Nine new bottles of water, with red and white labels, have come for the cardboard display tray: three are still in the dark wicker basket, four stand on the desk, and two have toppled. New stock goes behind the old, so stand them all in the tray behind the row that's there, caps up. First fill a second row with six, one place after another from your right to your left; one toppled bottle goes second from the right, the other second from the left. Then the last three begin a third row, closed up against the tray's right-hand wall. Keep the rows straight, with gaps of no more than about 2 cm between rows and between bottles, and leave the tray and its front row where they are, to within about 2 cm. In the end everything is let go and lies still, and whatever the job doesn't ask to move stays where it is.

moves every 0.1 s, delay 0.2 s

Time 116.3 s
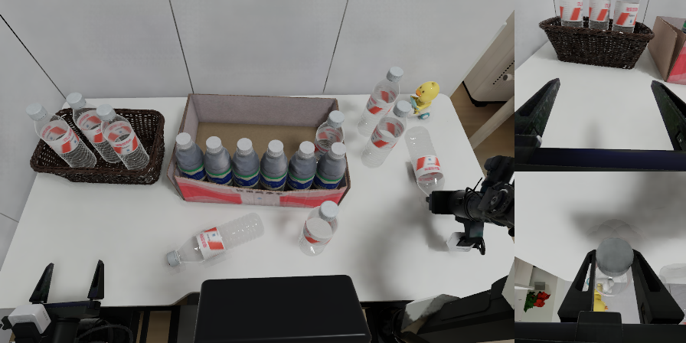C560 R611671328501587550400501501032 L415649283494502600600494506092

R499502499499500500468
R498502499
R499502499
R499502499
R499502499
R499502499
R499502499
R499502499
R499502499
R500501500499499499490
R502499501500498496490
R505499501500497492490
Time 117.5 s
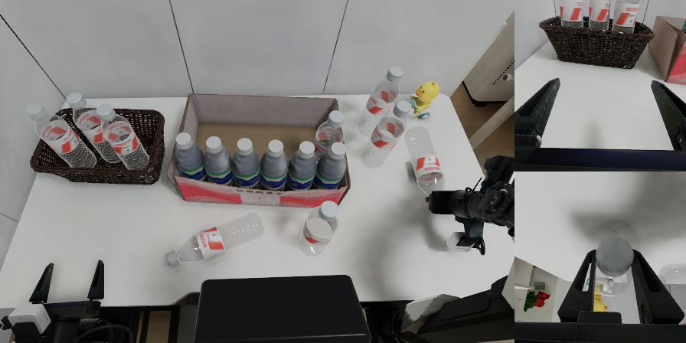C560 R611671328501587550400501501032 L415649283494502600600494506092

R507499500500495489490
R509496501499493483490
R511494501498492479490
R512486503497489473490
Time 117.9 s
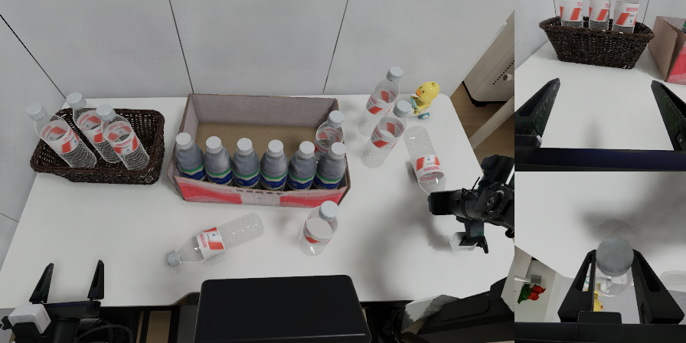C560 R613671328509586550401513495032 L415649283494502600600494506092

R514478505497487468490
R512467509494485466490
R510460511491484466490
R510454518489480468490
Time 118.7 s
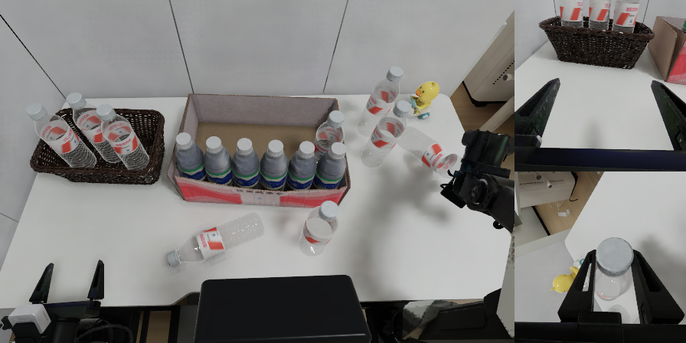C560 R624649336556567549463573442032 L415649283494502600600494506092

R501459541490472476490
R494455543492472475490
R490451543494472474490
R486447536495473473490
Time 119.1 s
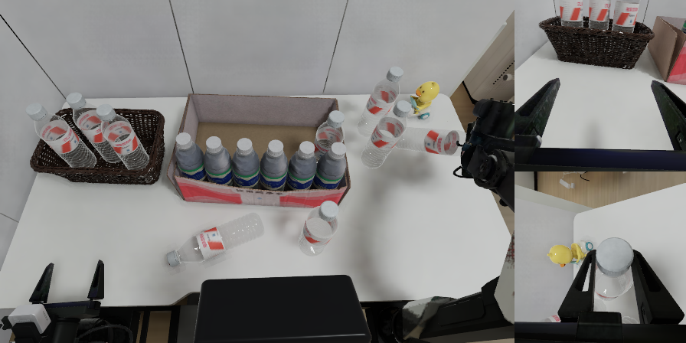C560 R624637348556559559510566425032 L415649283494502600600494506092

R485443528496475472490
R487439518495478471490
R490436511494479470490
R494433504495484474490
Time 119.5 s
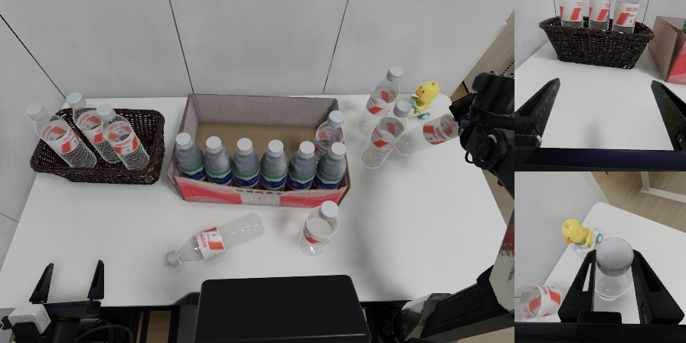C560 R619625359551551569560536429032 L415649283494502600600494506092

R496431500496488478490
R487431496502489488490
R479436492506491496490
R465447486506487500490
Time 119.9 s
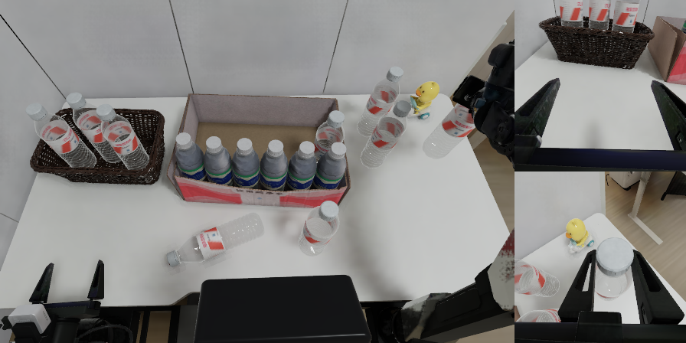C560 R616607359550547573583500444032 L415649283494502600600494506092

R457453481505483500490
R449456477504480500490
R446454475504479499490
R442452479508480500490
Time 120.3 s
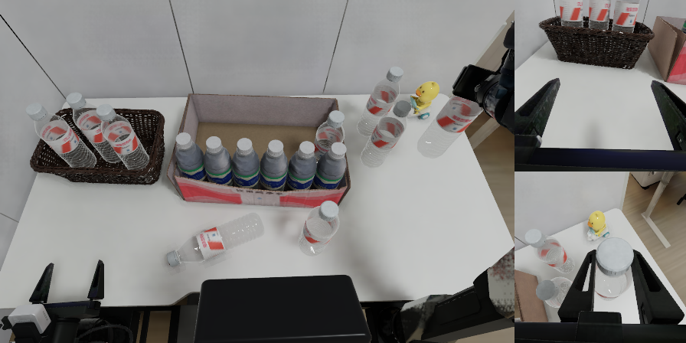C560 R603599353535552578591500459032 L415649283494502600600494506092

R441453483510482501490
R440456492513484503490
R441459500516485505490
R446462515519486501490
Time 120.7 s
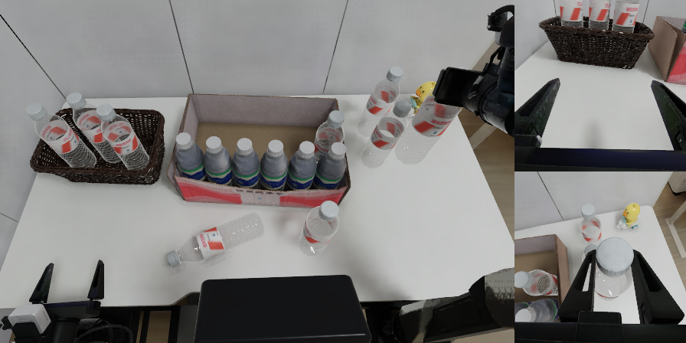C560 R582589345515552584598501482032 L415649283494502600600494506092

R452464524522486497490
R457474532523488496490
R459484532521490497490
R458499526515491500490
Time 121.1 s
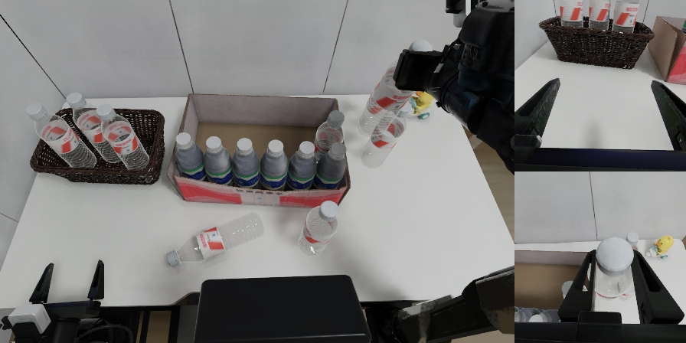C560 R562581352499535594600502501032 L415649283494502600600494506092

R455506522511490504490
R452515515506490505490
R451519510503490505490
R454520501500491503490
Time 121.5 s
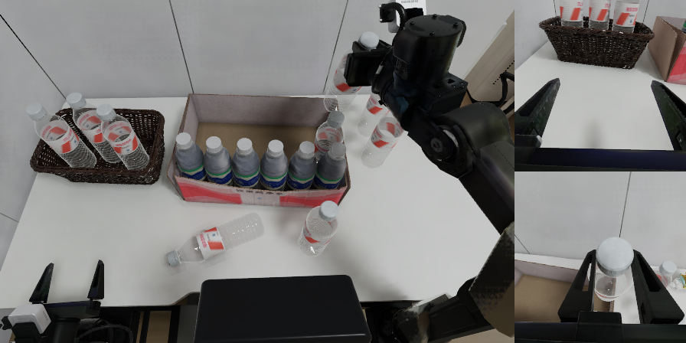C560 R543590364486525596599500514032 L415649283494502600600494506092

R457518496498491502490
R464514491497493502490
R469511490497494502490
R478507491498495501490
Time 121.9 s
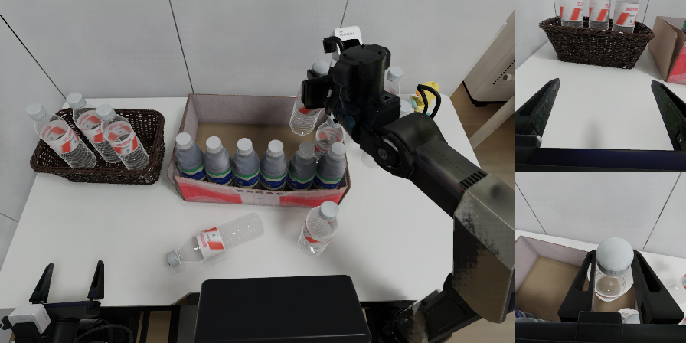C560 R529604364478534591597501523032 L415649283494502600600494506092

R484504493500496502490
R491497495502498503490
R494492496504499504490
R497483499506499504490
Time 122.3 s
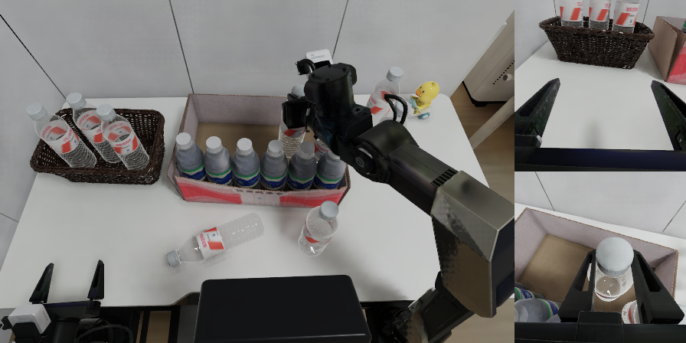C560 R522616360474544586596500529032 L415649283494502600600494506092

R498479500507499504490
R499475500507499505490
R499474500507500505490
R499474500507500505490
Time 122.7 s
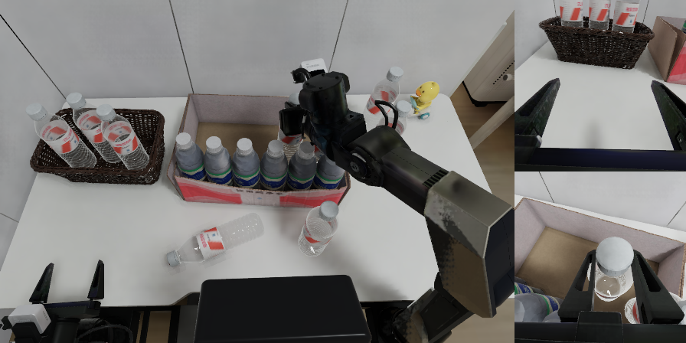C560 R521620359474546585596500529032 L415649283494502600600494506092

R499474500507500505490
R499474500507499505490
R499474500507499505490
R499473500508500504490
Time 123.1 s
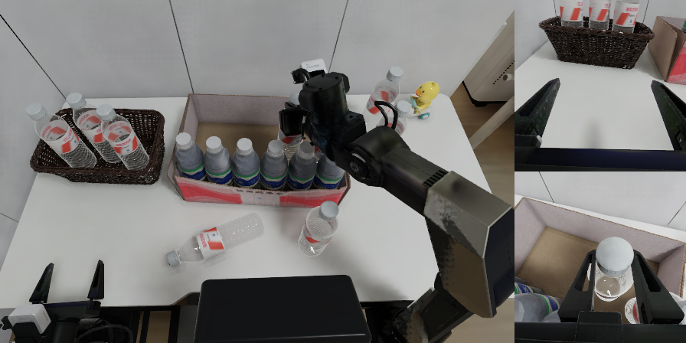C560 R521620359474546585596500529032 L415649283494502600600494506092

R499472500508500504490
R499473500507500505490
R498473500507499505490
R498473500507499505490
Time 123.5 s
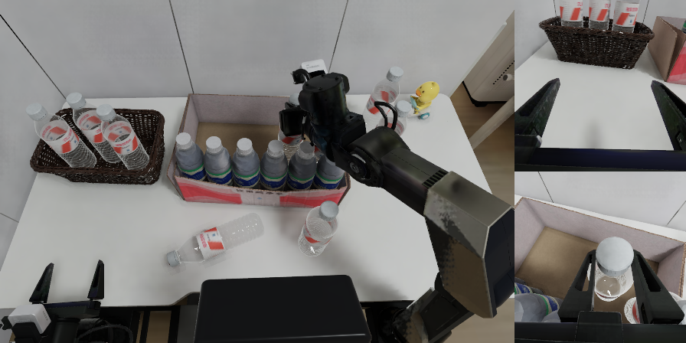C560 R521620359475546585596500529032 L415649283494502600600494506092

R499473500507499505490
R500474500507500505490
R502475499507500504490
R506476495507500504490
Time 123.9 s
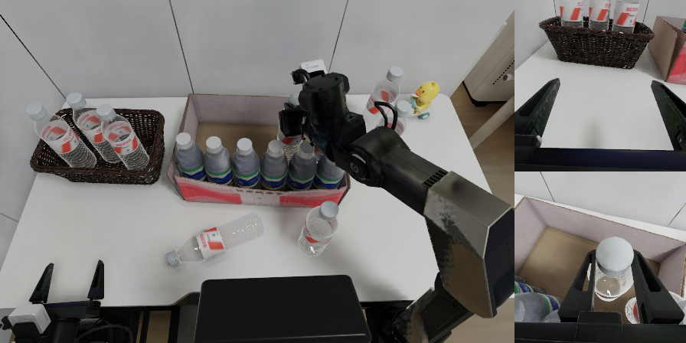C560 R521620359474546585596500529032 L415649283494502600600494506092

R509476491507500505490
R511476488508500505490
R513476487508501505490
R512477490508501505490
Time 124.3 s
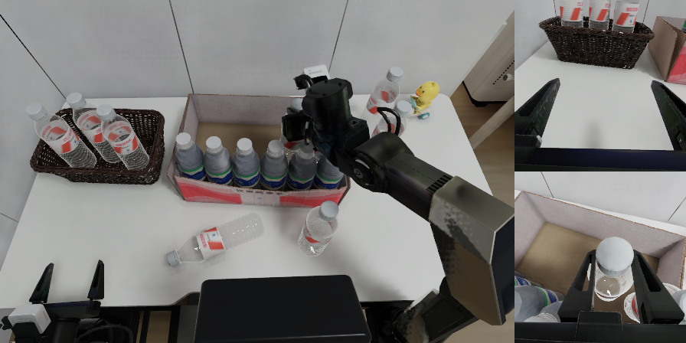C560 R523621357474547584596500529032 L415649283494502600600494506092

R509478494508500505490
R505477499508500505490
R502476500507500505490
R501482501506500504490
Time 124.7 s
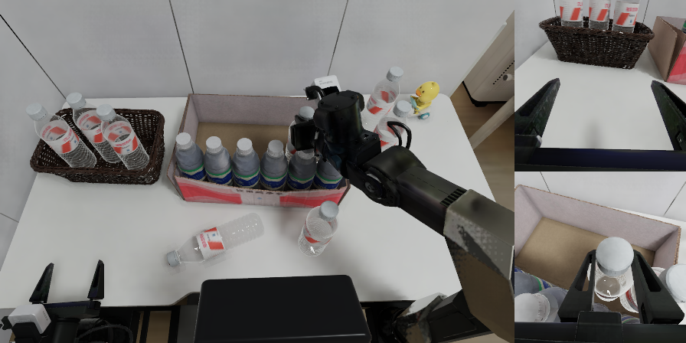C560 R527623353474546585596501529032 L415649283494502600600494506092

R501489501506500503490
R501497501503500501490
R502500500500501500490
R502499500499501499514
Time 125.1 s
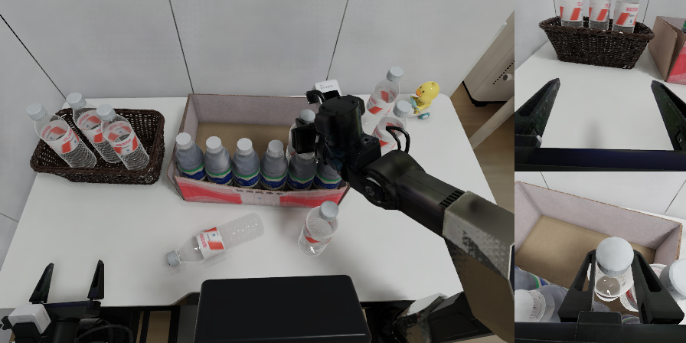C560 R527625353474546585596501529032 L415649283494502600600494506092

R501498501499500499511
R501498501500500500509
R500498501
R501498501
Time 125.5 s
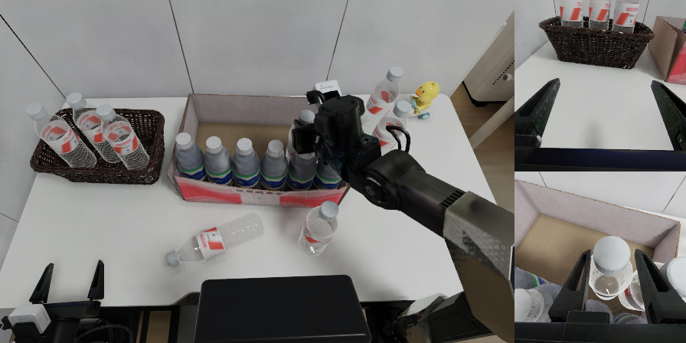C560 R527625353475547585596500528042 L415649283494502600600494506092

R501498501
R501498501
R501498501
R501498501
R501497501
R500498501
R500498500
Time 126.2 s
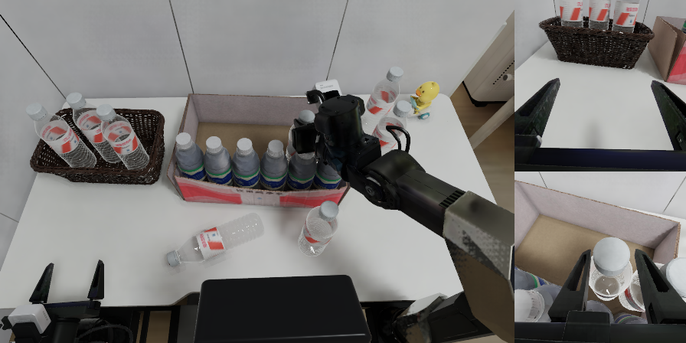C560 R527625353475547585596500529042 L415649283494502600600494506092

R500498500
R500498500
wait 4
R500496500 L500498503
R500493499500500499500 L501496506499501500500
R500484496501497497500 L502492516496502500500
R499476494502495496500 L504489524493502501500
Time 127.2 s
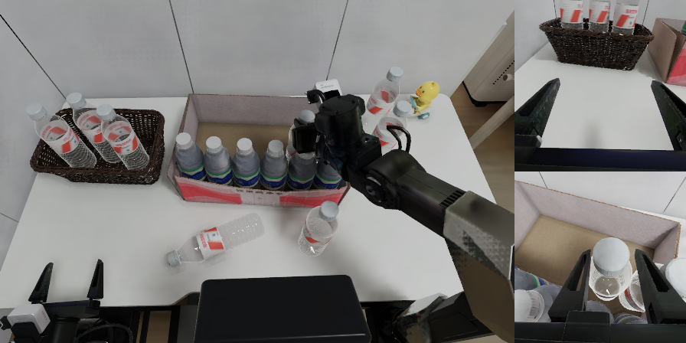C560 R527624353475547585596500529042 L415648284494501600600494506092

R498468488503491494500 L506483536490504501500
R498465483504487492500 L502478545488502501500
R503472470503489497506 L507471554487505502487
R509481460500492503506 L510468559486505502487
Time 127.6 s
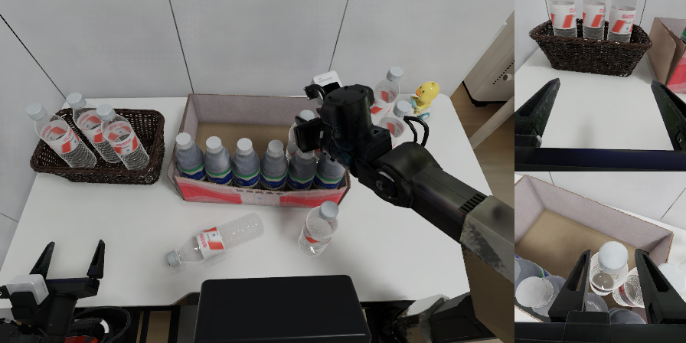C560 R526617349470548582592491538042 L416642294498509600600495503092

R513491446498491504512 L513464562486504502482
R515494438498490504509 L514463564486504503488
R516497433499489504514 L515464561488504503491
R515497430499488504510 L513466557489503502500
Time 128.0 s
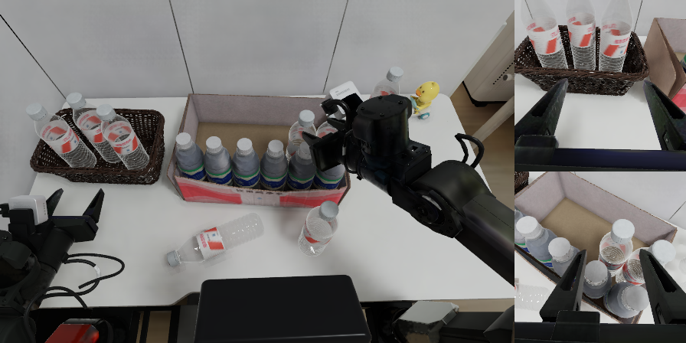C560 R531613331457549576585494552056 L419627319504530595600498497069

R514500435499489503506 L511472547490502502500
R512500442500489503500 L509475540492502502500
R509502452500490502500 L507482529495501502500
R508503460500491501500 L505485522497501501500
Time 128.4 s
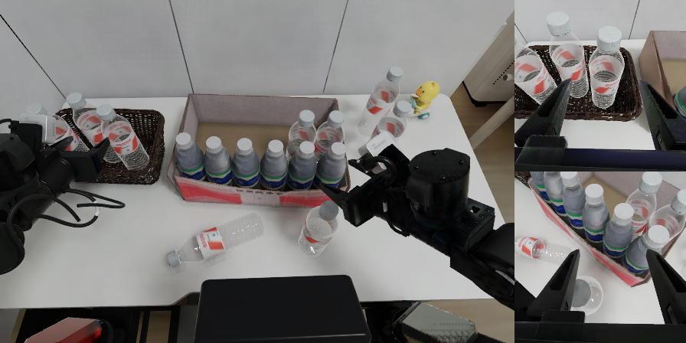C560 R536614308445550567577499564065 L422617338506544590600499494067

R506502470501493501500 L503492512
R505502478501495501500 L502494508
R503501486500496500500 L501499503
R501501491
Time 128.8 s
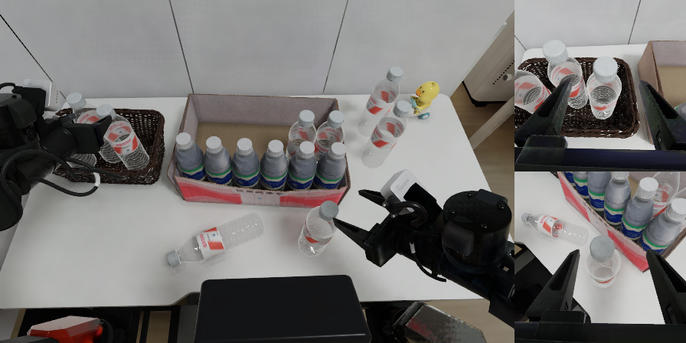C560 R539615298439549562571500570065 L423612344506546589600500494067

R500500496
hold
hold
hold
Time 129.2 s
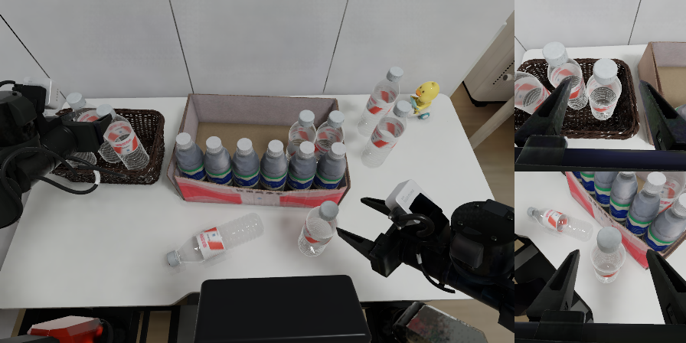C560 R539615295437549560569500572065 L423612344506546589600500494067

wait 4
L501502502
L501503503
L501508508
L501511512
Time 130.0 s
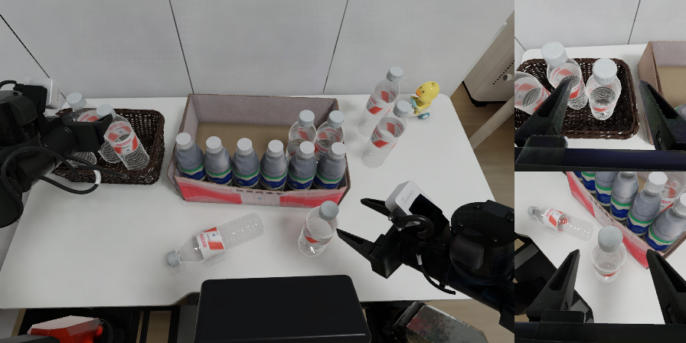C560 R539615295437550560569500572065 L423613345506546588600500494067

L501517516
L501520518
L501519517498500500494
L501517515498500500494
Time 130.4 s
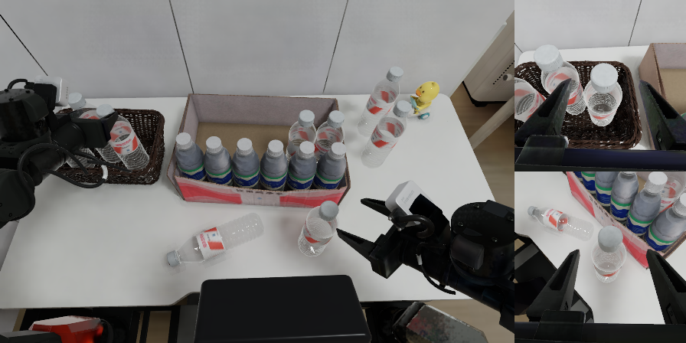C560 R539615295437550560569500572065 L424616349506546589600500493067

L501512512
L500509509
L499505504
L499502501
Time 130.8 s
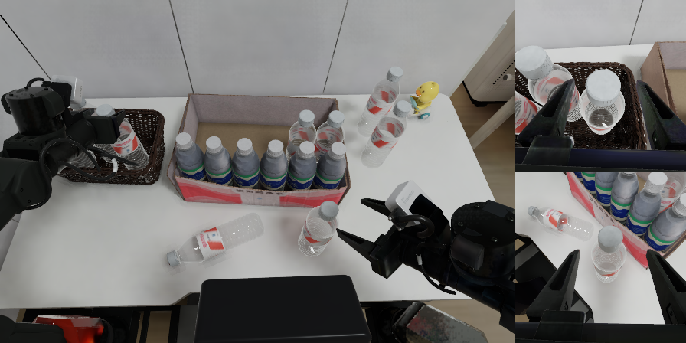C560 R539615295437550560569500572065 L425622355506547588600500493061

L499500499501499500460
L499500499501499500460
L498501499500499500460
L499500500500500500469
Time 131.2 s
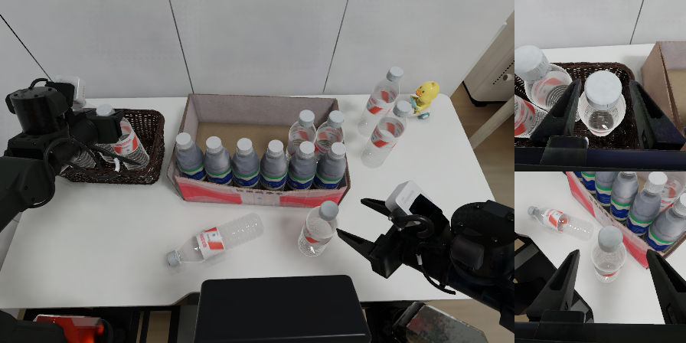C560 R539615295437550560569500572065 L425623356506547588600500493040

L499500500500500500469
L499499500500500500469
hold
hold
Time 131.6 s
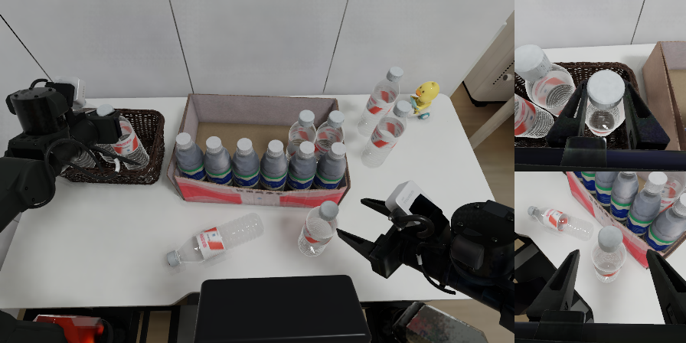C560 R539615295437550560569500572065 L424623356506547588600500493032

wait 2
L500486501504500499490
L500472503508499499490
L501461503508500499490
L502449504510500498490
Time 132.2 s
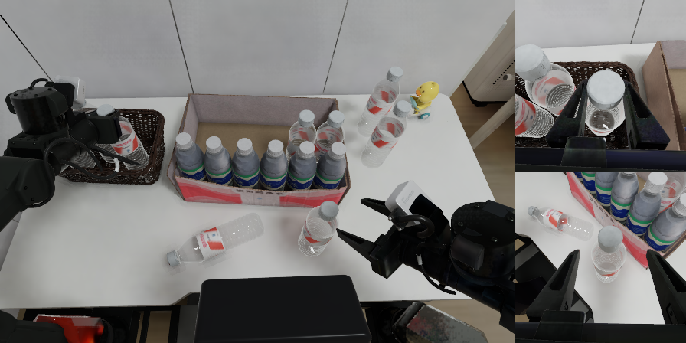C560 R539615295437550560569500572065 L424623355506548588600500493032

L505437504510502499490
L509434502508505500490
L516433502507508501490
L521432502508510502490
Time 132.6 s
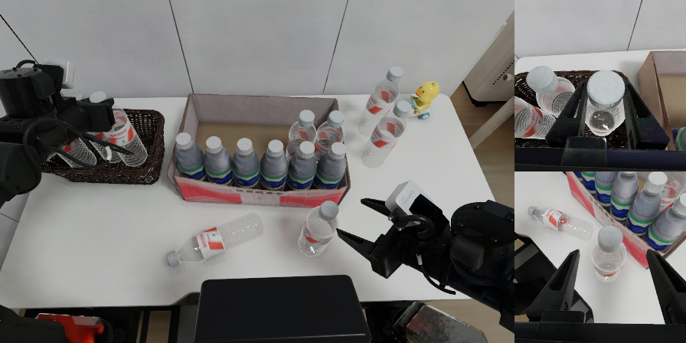C560 R539615295437550560569500572065 L426610356509548587599500490032

L532436502510511500490
L539441502512510498490
L552454501512511495490
L560463500512510492490
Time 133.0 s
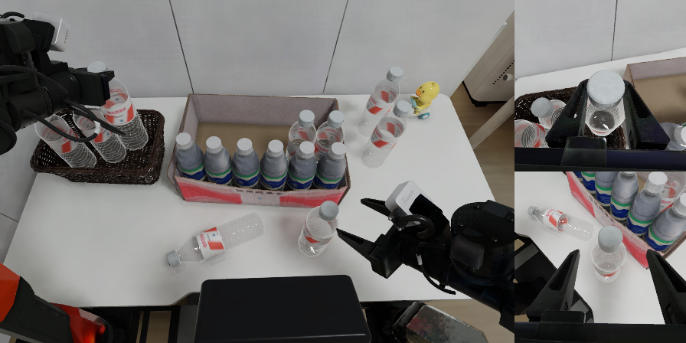C560 R539615295437550560569500572065 L435595357518547586598503478032

L565475498511512494490
L566479497512513496490
L564488496509512496490
L563496495506512497490
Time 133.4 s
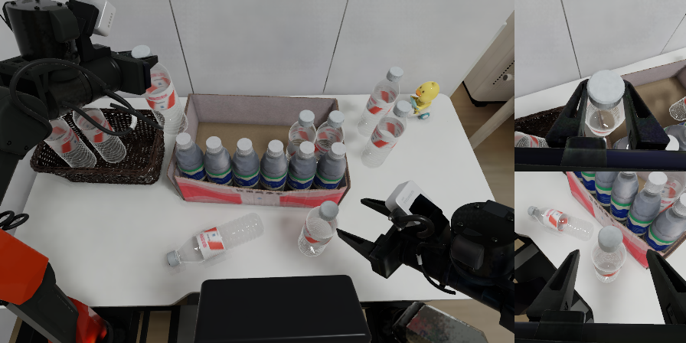C560 R539615295437550560569500572065 L458589358534540585593500463032

L561504495505512497490
L559506496505511497490
L554505495506510496490
L551504494507510495490
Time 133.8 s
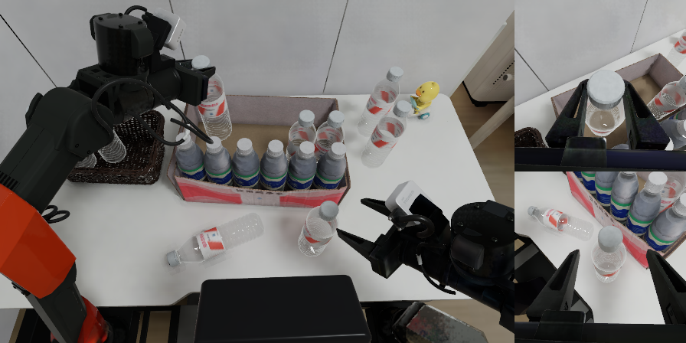C560 R539615295437550560569500572065 L485597358549540578585500447032

L546501495505509496490
L543500496503509498490
L537499497502507499490
L531499497502505499490
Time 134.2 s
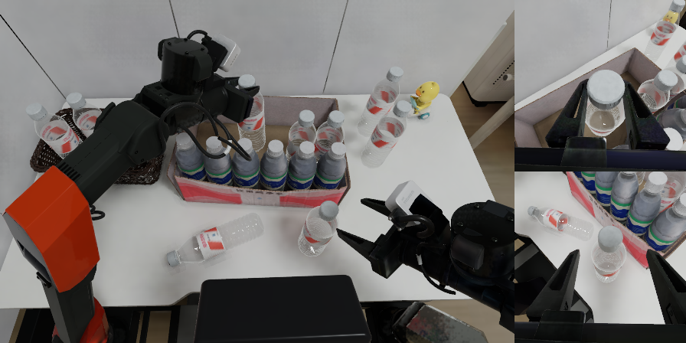C560 R539615295437550560569500572065 L503607358558542570577500436032

L521499494503502497490
L514498493505501495490
L508495492506500495490
L505491493506499495490
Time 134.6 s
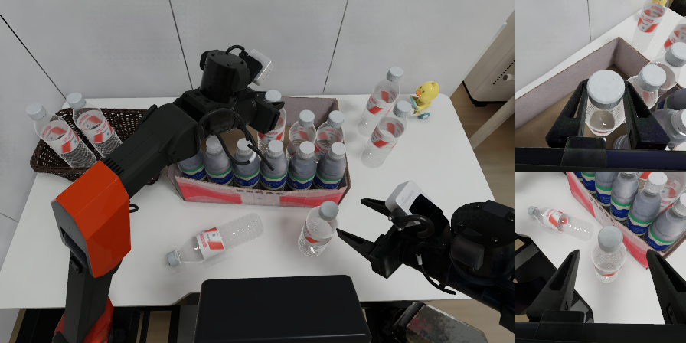C560 R539615295437550560569500572065 L512616357560546565574500432032

L504485495506499494490
L503481497506500494490
L502477498506500494490
L501475499506500494490
